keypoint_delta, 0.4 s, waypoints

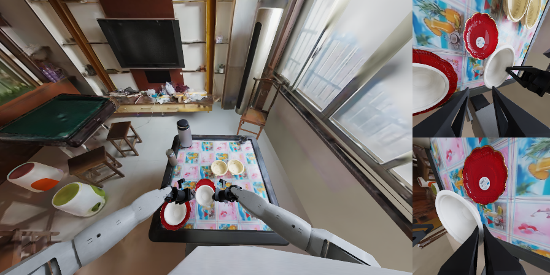R 51 871 214, -53 84 10, 83 54 -14, 8. L -102 824 199, 52 85 9, 84 -53 15, 44. Base. Camera 1010, 0 75 66, 100 0 0

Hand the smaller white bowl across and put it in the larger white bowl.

R499500500508504499495495501 L533508511491510507478507510 B500500500
